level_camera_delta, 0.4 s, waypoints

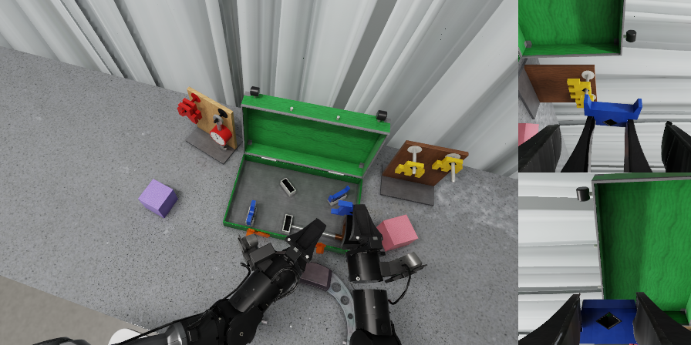R 188 602 217, -2 -5 100, -3 100 5, 35. L 101 602 178, 68 0 74, 0 -100 0, 71. Camera 807, 0 89 45, 100 0 0

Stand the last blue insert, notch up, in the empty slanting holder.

R496504501499499498485 L514504511505500501501
